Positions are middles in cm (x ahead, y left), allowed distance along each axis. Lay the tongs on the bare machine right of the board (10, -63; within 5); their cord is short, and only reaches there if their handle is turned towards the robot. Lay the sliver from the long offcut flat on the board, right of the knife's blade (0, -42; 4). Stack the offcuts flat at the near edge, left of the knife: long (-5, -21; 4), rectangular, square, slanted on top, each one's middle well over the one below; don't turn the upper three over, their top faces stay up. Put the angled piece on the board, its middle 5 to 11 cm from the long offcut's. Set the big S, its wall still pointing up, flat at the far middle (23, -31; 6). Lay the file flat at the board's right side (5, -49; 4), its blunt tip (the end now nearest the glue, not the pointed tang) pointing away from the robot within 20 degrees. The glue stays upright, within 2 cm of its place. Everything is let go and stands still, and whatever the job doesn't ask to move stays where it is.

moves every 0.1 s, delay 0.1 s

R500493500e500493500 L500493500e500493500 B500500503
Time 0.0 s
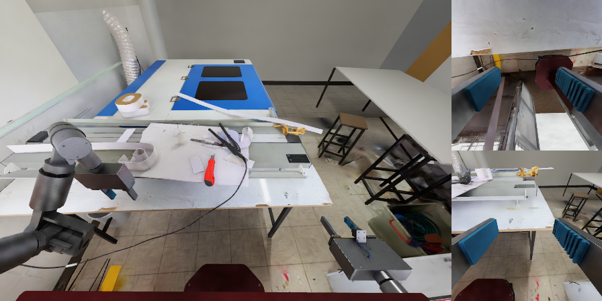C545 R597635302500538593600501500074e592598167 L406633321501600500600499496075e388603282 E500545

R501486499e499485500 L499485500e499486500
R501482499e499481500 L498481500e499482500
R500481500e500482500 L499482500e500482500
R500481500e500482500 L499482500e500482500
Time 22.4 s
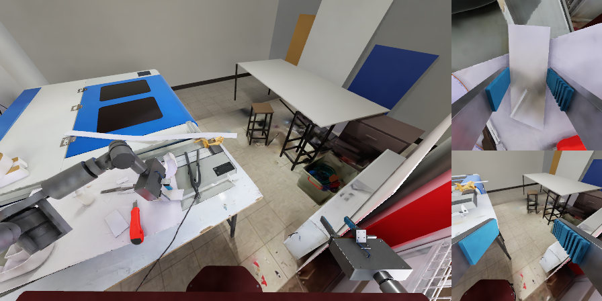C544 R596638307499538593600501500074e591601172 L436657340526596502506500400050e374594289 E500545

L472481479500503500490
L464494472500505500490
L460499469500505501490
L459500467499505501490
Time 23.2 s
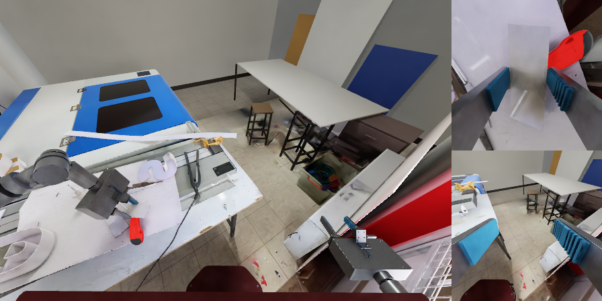C544 R596638307499538593600501500074e591601172 L405652316526596498492500400050e347582266 E500545

L458500467500505501490
L459500467499504501490
L460503468499504500490
L461507469499504500490
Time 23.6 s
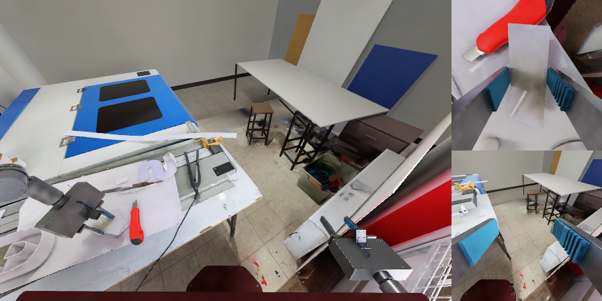C544 R596638307499538593600501500074e592601172 L387652302527596497485501401050e339562254 E500545

L471517477499503501490
L478526485
L492520492
L498512498
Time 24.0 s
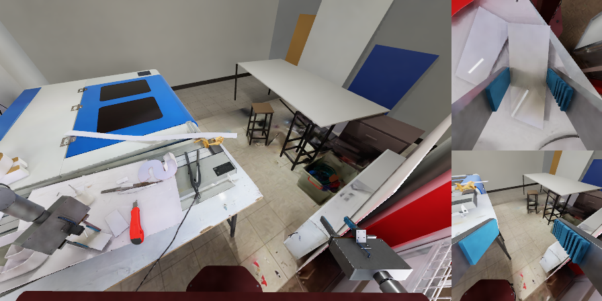C544 R596638307499538593600501500074e592601172 L379659295526596495481500402050e340542256 E500545

L500506500
hold
hold
hold
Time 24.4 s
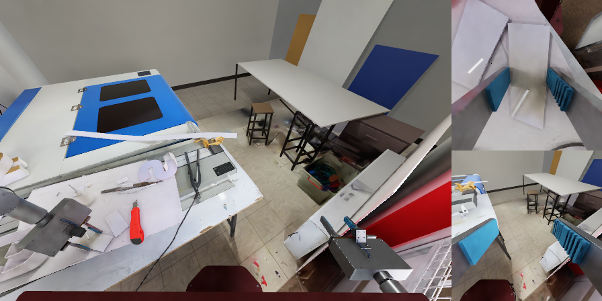C544 R596638307499538593600501500074e592601172 L379662295526596495481500402050e339544256 E500545

hold
L500499500500501500514
L500498499500501500513
L499491500500500500508
L499484500
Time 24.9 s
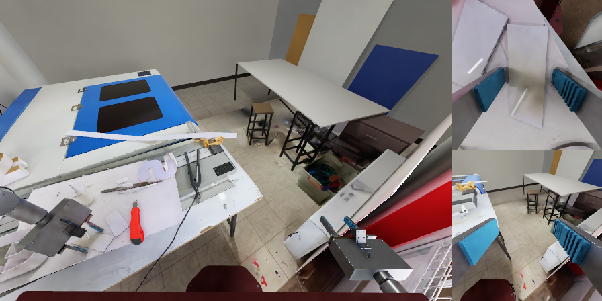C544 R596638307499538593600501500074e592601172 L379661295526596495481500402064e339544256 E500545

L494483504501511502500
L489486506501521502500
L485492508501527502500
L483497510502531503500
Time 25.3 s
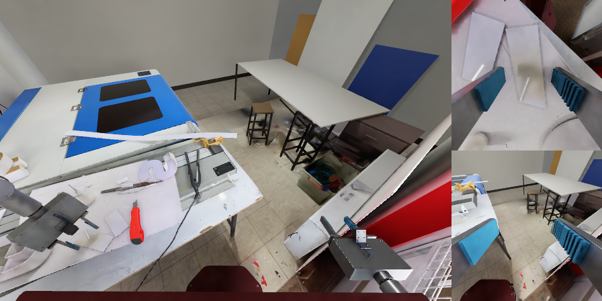C544 R596638307499538593600501500074e592601172 L375655297521597490455501411064e338549254 E500545

L489499509502521502500
L496499507501511500500
L498499502500506500500
hold
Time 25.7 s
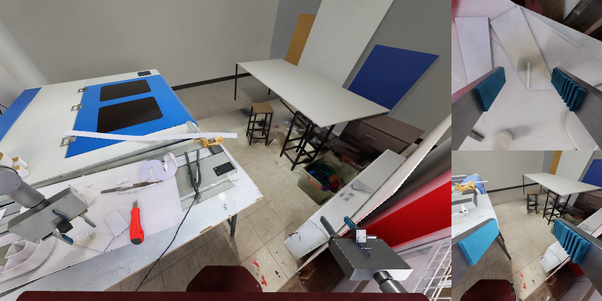C544 R596638307499538593600501500074e592601172 L371655299517598487436501423063e337566251 E500545

hold
hold
L500502500500500500460
L500505499500501500460
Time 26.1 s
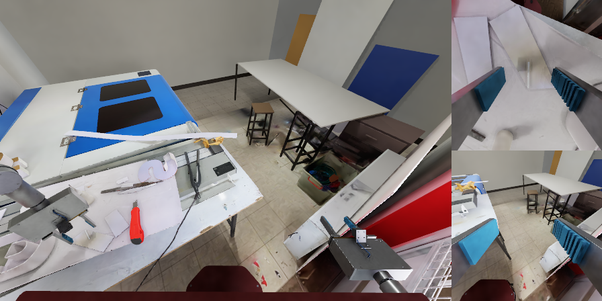C544 R596638307499538593600501500074e592601172 L371655299516598487436501423041e337566251 E500545

L501507499500501500474
L500508500500500500487
L500508500500500500495
L500507500
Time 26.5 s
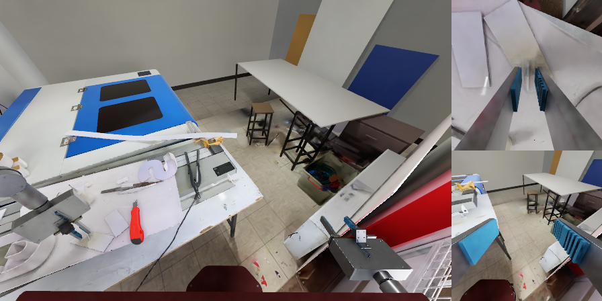C544 R596638307499538593600501500074e592601172 L371658299516598487435500424018e338568251 E500545

L500507500
L500507500
L500504500
hold
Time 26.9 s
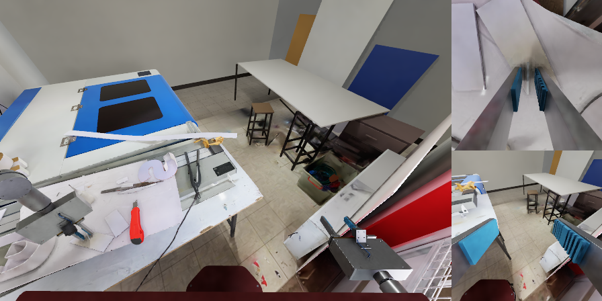C544 R596638307499538593600501500074e592601172 L371661299516598487435500424017e338571251 E500545

hold
hold
L500500500500500500495
L500500500500500500495
L500499500500500500495
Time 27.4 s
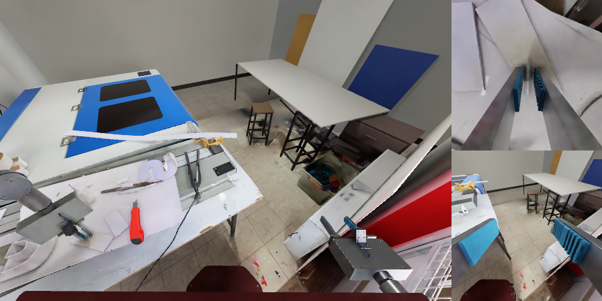C544 R596638307499538593600501500074e592601172 L371661299516598487435500424014e338571251 E500545

L500499500500500500495
L500500500500500500495
L500500500500500500495
L500499500500500500495
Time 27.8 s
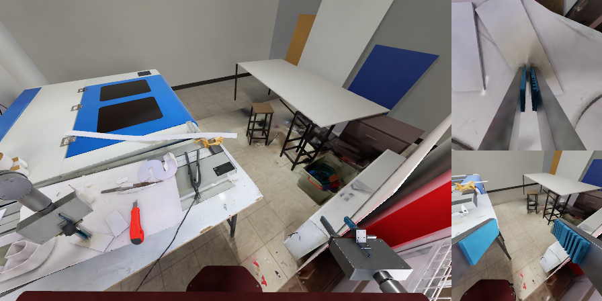C544 R596638307499538593600501500074e592601172 L371661299516598487435500424004e338571251 E500545

hold
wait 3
L500492500500500500509
L500484500
L499489500
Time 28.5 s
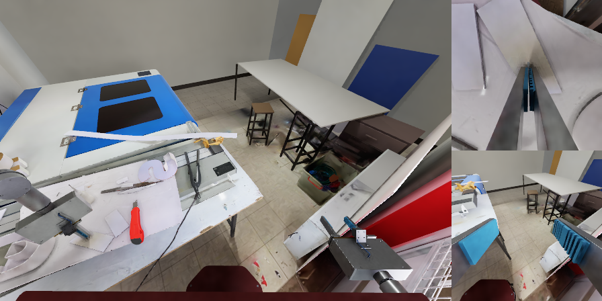C544 R596638307499538593600501500074e592601172 L371659299516598487435500424002e338570251 E500545

L500497500
hold
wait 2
L500491500
L501483500500499500500
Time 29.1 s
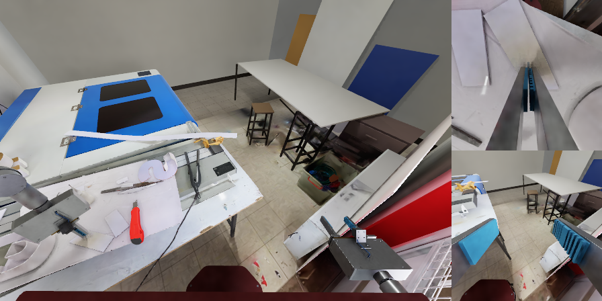C544 R596638307499538593600501500074e592601172 L371657299516598486436500424002e338568251 E500545

L513485509500488500500
L525489516500479500500
L538494524501470499500
L545498530501463500500
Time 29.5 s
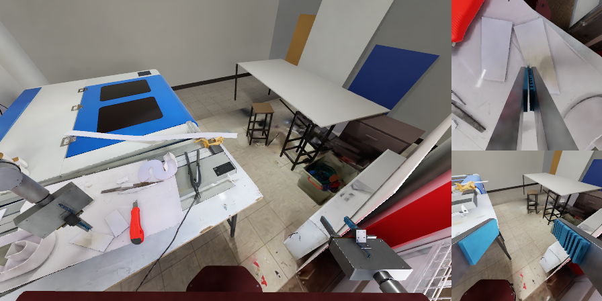C544 R596638307499538593600501500074e592601172 L380652305520598492463500407002e340572255 E500545

L549499532501462500500
L549499532501462500500
L549499532501461500500
L550499532501461499500
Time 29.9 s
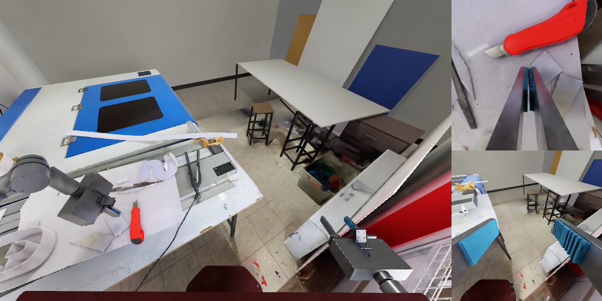C544 R596638307499538593600501500074e592601172 L401652319520598505524500403002e349587265 E500545

L548501531501462499500
L547503530500463500500
L536516523500473500500
L526527516501482500500
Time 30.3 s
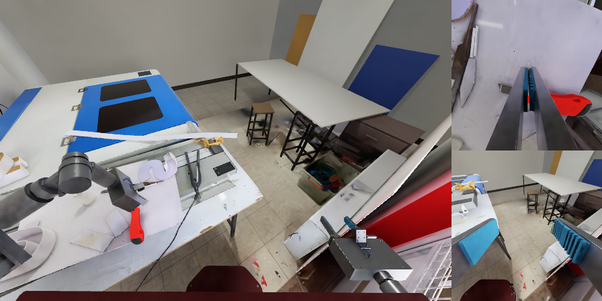C544 R596638306499538593600501500074e591601171 L421654331516598515569500428002e363599276 E500545

L512523506500491500500
L504513501
L500506500
hold
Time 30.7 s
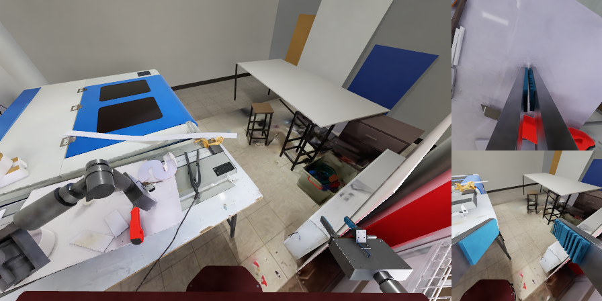C544 R596638307499538593600501500074e591601172 L423662332514598516575500434002e369604277 E500545

hold
hold
L500499501500499500540
L500498501500499500540
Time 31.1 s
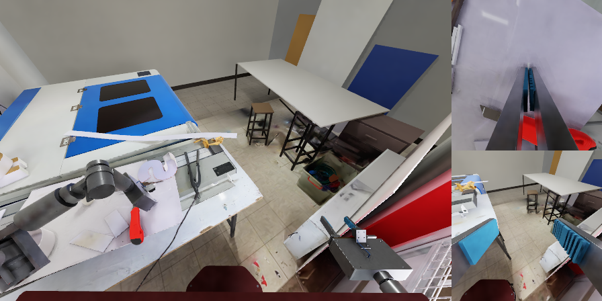C544 R596638307499538593600501500074e591601172 L423662332514598516575500434024e369604277 E500545

L500490500500500500540
L500482499500499500525
L492476495498489502509
L486471491495480504500
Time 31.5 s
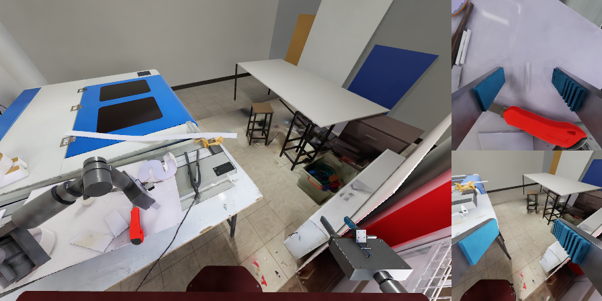C544 R596638307499538593600501500074e591601172 L422657332513598516578500437065e369603278 E500545

L478482487492468504500
L473494482489458504500
L471498480488456503500
L471499479488456501500
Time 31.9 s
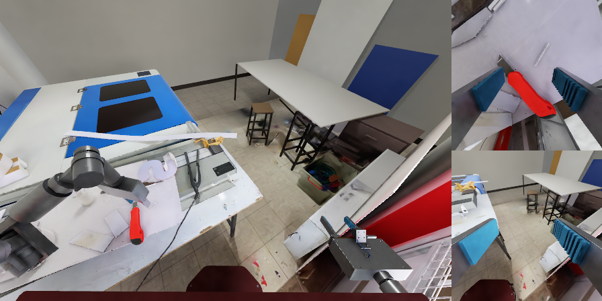C544 R596638307499538593600501500074e592601172 L411650325501600504600500494066e371603280 E500545

L471500479487456498500
L472500479487456496500
L473499481489458494500
L475499482491461493500
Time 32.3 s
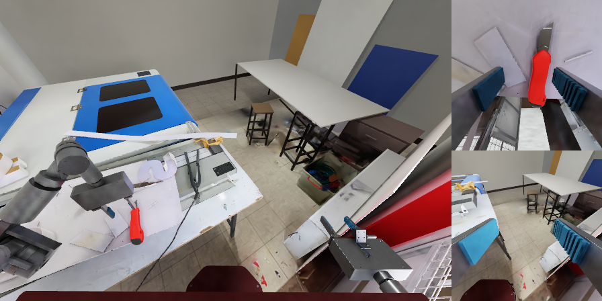C544 R596638307499538593600501500074e592601172 L400651317508599489586499551066e370605276 E500545

L483499487494473495500
L490500493497486497500
L496500497499494499500
Le504503500
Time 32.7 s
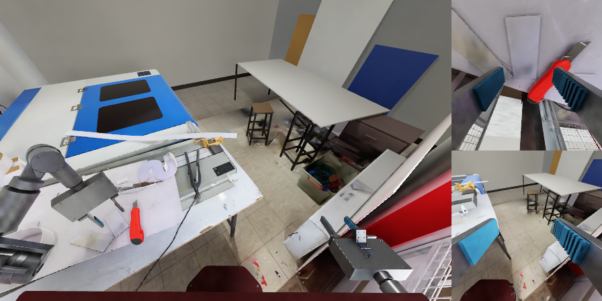C544 R596638307499538593600501500074e592601172 L393651312519597485563500577066e367607270 E500545

hold
hold
hold
hold
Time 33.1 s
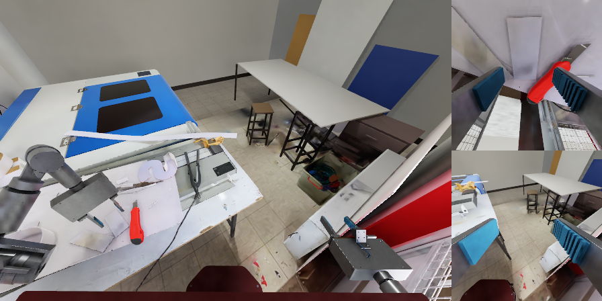C544 R596638307499538593600501500074e592601172 L393651312519597485563500578066e367608269 E500545

L499507498
L497514496
L498523497
L500528499
L500520499
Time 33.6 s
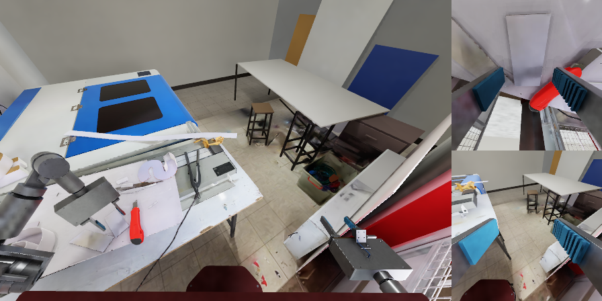C544 R596638307499538593600501500074e592601172 L392658311519597485563500577066e367610266 E500545

L500511499
L500505500
hold
hold
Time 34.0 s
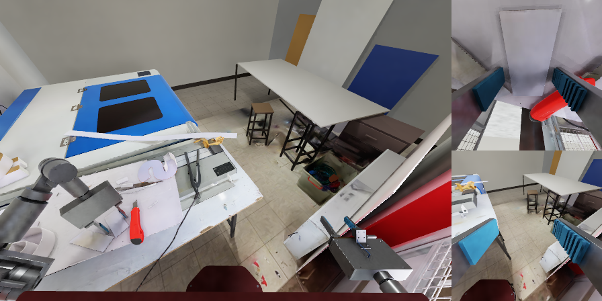C544 R596638307499538593600501500074e592601172 L392662311519597485563500578066e367611264 E500545

hold
L500499500500500500460
L500499500500500500460
L500500500500500500460
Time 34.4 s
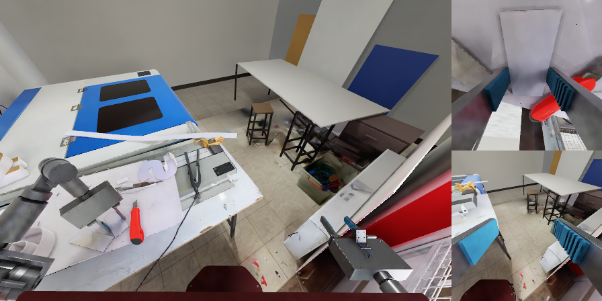C544 R596638307499538593600501500074e592601172 L392662311518597485563500578050e367611264 E500545

L500500500500500500460
L500499500500500500460
L500492499
L499484499
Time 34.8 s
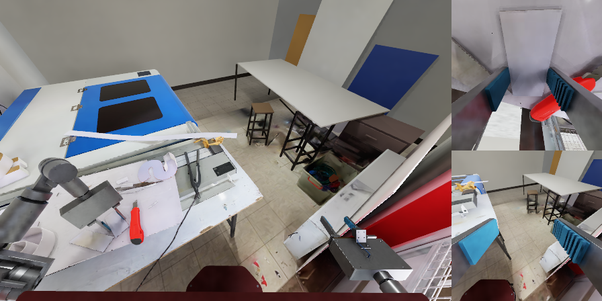C544 R596638307499538593600501500074e591601172 L392662310519597485563500578050e367611263 E500545

L491486491500499500490
L483491482500497500490
L473495471500495500490
L466499464500494500490
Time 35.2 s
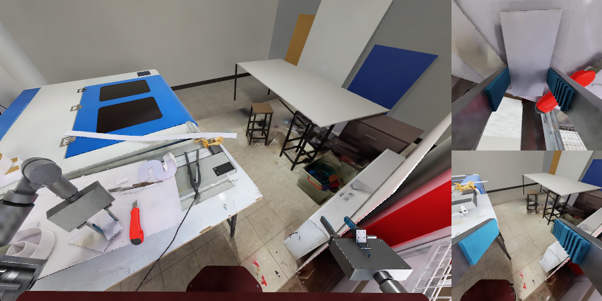C544 R596638306499538593600501500074e592601172 L386657304520597486560499580050e364611258 E500545

L473504471499496500490
L483508482499497500490
L492509492
L498509497e506506496
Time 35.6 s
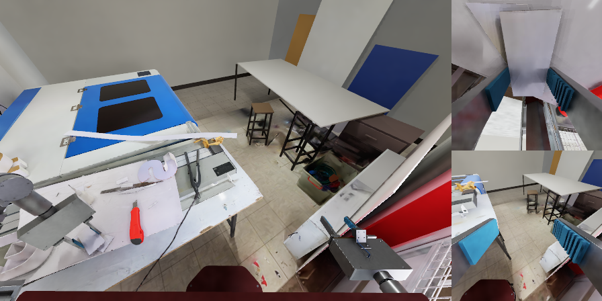C544 R596638307499538593600501500074e592601172 L378659295520597486556500583050e361611248 E500545

L500505500e506505499
hold
hold
hold
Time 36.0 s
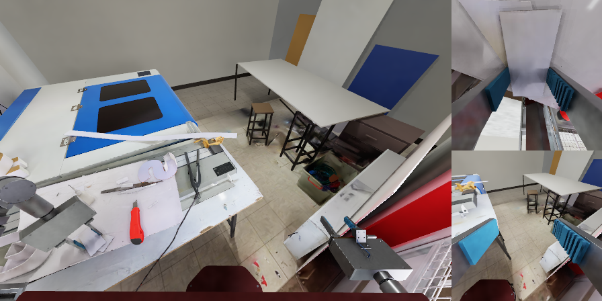C544 R596638307499538593600501500074e592601172 L378661295521597487556499583050e362613247 E500545

L500499499500500500514
L500498500500500500513
L499490500500500501507
L498482500
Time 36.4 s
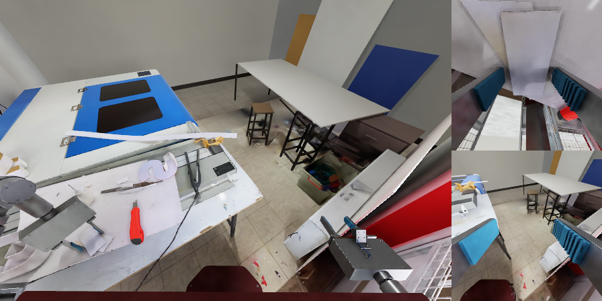C544 R596638307499538593600501500074e592601172 L377661295520597486556500583064e361612248 E500545

L483469503502502502500
L468457505503504504500
L451464510505506507500
L439474514507507508500
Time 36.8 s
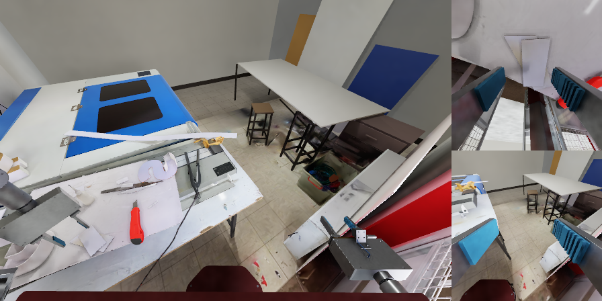C544 R596638307499538593600501500074e592601172 L368647296515598489560500580063e356606251 E500545

L440486519507506509500
L445495524507506509500
L455499532507507508500
L462499538508507508500
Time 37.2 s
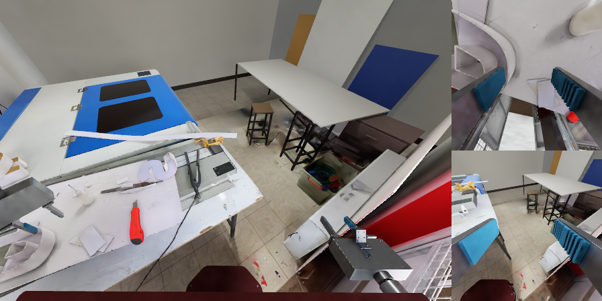C544 R596638307499538593600501500074e592601172 L343643306502600498569500573063e349596252 E500545

L472498546508507508500
L478498554508507508500
L486498560509508507500
L492499564509508507500
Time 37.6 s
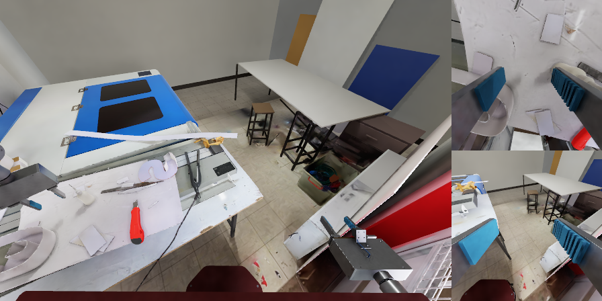C544 R596638307499538593600501500074e591601172 L331642330489599513577500564063e348589261 E500545

L496511551506506506500
L498523537504504504500
L501522520503502501500
L501518506
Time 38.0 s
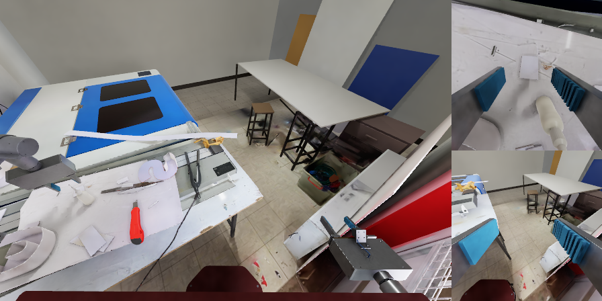C544 R596638306499538593600501500074e591601172 L330650348485597522581499558063e352588269 E500545

L501510501
L501502500
hold
hold
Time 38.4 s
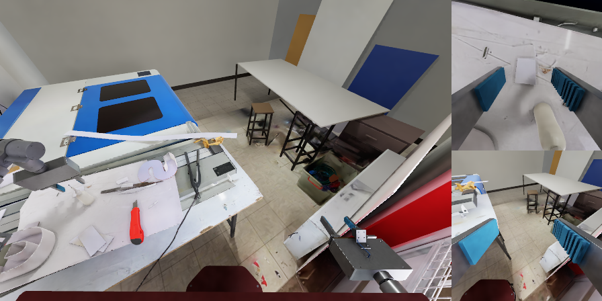C544 R596638307499538593600501500074e592601172 L330652347485597521581500558063e353590269 E500545

L497507502500502500493
L493513505500505500493
L496519504
L500523501
L500516500
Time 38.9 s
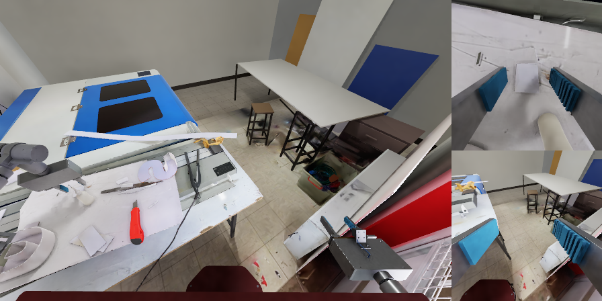C544 R596638307499538593600501500074e592601172 L328658349486596522584500555058e353591270 E500545

L500509500
L500503500
hold
hold
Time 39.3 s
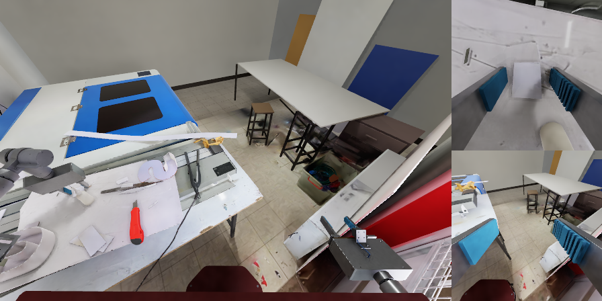C544 R596638307499538593600501500074e592601172 L328662349486596522584500555058e354592270 E500545

hold
L501500500500500500460
L500500500500500500460
L500500500500500500463
L500499500500500500463
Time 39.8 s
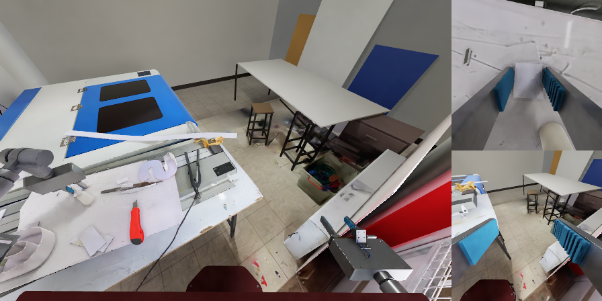C544 R596638307499538593600501500074e592601172 L329662349486596522584499555039e354592270 E500545

L500499500500500500463
L500491500
L500481500
L502468493500506500490
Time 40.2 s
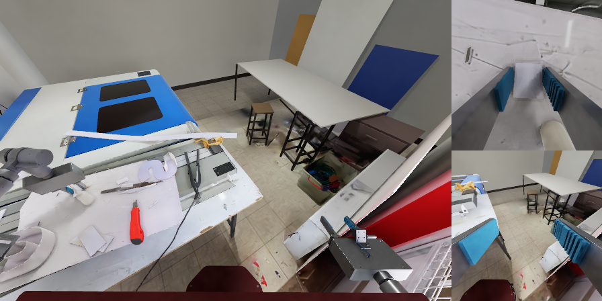C544 R596638307499538593600501500074e591601171 L329661349486597522584500554039e353592269 E500545

L504458486500513500490
L507458469500527500490
L513463454500540500490
L516478449500545501490
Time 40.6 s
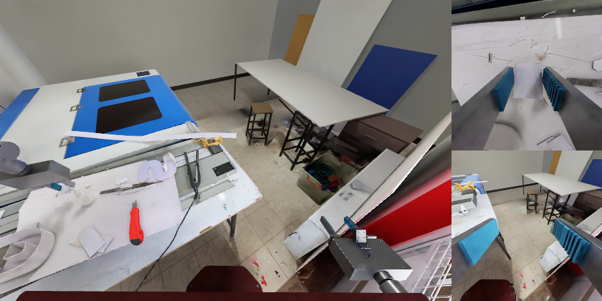C544 R596638306499538593600501500074e592601172 L333642337496596526599499516039e346587257 E500545

L519492449500546501490
L524499452499546500490
L528500455499547499490
L534501460499546499490
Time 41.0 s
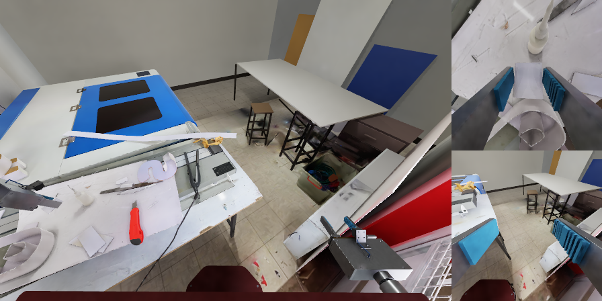C544 R596638307499538593600501500074e592601172 L343640316514596523584501446039e343588242 E500545

L538500465499546500490
L541503470500547500490e504508497
L545505473500547499490e503507501
L548520476499545499490
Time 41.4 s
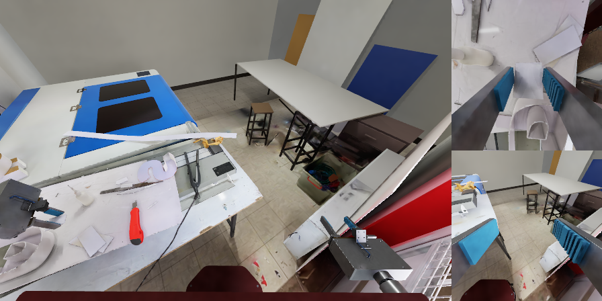C544 R596638307499538593600501500074e592601172 L361641303525596508527501404039e344592239 E500545

L549534480500545500490
L538539484499534500490
L525539489499522500490
L512526495500510500490e507512501
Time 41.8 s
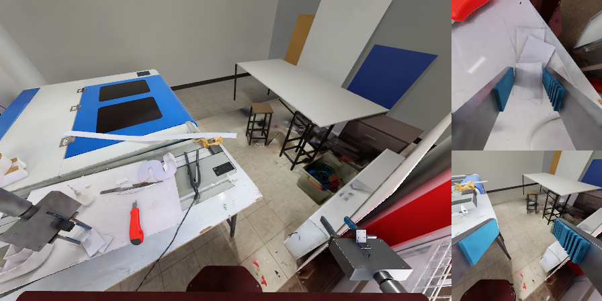C544 R596638307499538593600501500074e592601172 L377656296525597494475500403039e345594239 E500545

L504514499e506510499
L501506500
hold
hold
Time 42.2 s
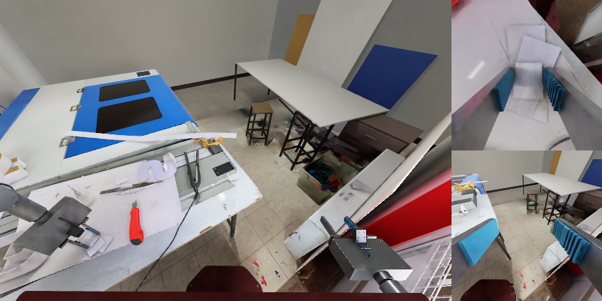C544 R596638307499538593600501500074e592601172 L378660295525597493473500404039e347597239 E500545

hold
L500499500500501500527
L500498500500501500527
L500490501500499500518
L500483501
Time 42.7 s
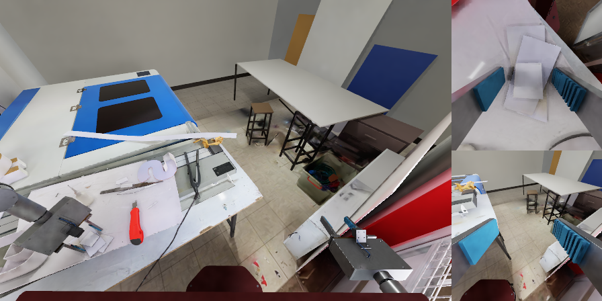C544 R596638307499538593600501500074e592601172 L379660295526596493473501404065e347597239 E500545

L500482511500490502500
L501483521500481503500
L503491535501469504500
L504497545500459506500
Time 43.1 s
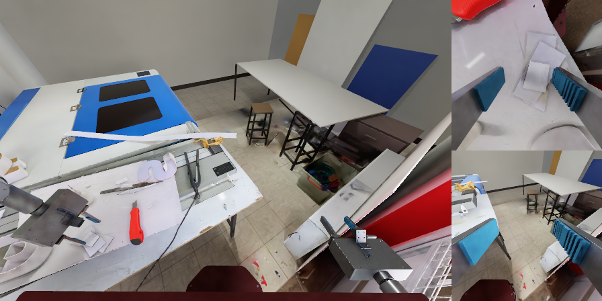C544 R596638307499538593600501500074e592601172 L378653304522598500505499400065e347596246 E500545

L505499549499457506500e515511537
L505499548498457506500e522513542
L506498549498456505500
L506498550497456504500
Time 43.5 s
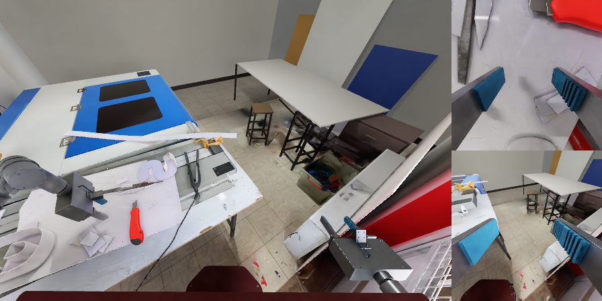C544 R596638307499538593600501500074e592601172 L381653323511599508561500420065e353598260 E500545

L505497549496456504500
L506497550495456503500
L505498545495459502500
L506497544495461501500
